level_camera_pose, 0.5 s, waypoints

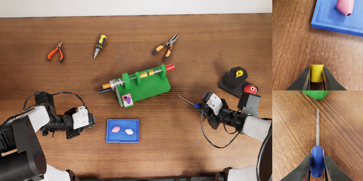R 247 855 255, -62 63 47, 59 -2 80, 16. L -185 868 193, 64 75 13, 20 0 -98, 17. Camera 883, 0 93 36, 100 1 0
R562714314438563547559498580016 L454717298564575513520500402017

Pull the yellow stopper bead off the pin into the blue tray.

R561717313437564545560502580001 L454717298564575513520500402014
